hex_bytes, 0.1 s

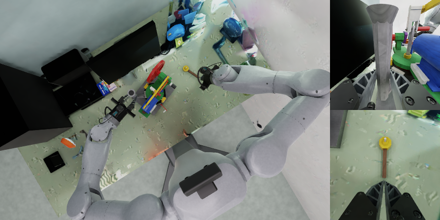R 203 1114 225, -28 94 20, 57 0 82, 0. L -150 1032 121, 58 25 78, 80 1 -60, 24. Camera 1154, 0 100 4, 100 0 0

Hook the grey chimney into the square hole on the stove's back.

800800800800800800FFF8008008008008008008DE
